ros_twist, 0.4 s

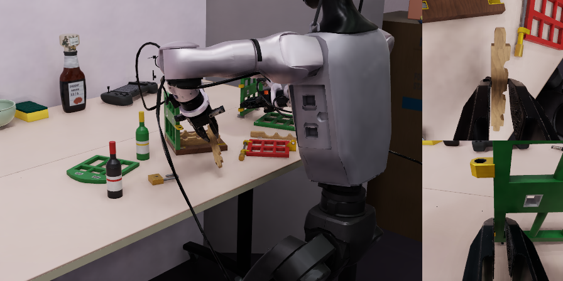R 420 -229 45, 93 24 -26, 25 -97 -1, 10. L 232 101 71, 5 -56 -82, -67 -63 39, 15. Camera -585 954 466, 66 -68 -32, -72 -69 0

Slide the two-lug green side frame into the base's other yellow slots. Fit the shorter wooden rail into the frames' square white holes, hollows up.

right_twist: {linear: {x: 0.000, y: 0.000, z: 0.000}, angular: {x: 0.00, y: 0.00, z: 0.00}}
right_gripper: {position: 0.000}
left_twist: {linear: {x: 0.041, y: -0.047, z: 0.035}, angular: {x: -0.58, y: 0.08, z: 0.37}}
left_gripper: {position: 0.000}
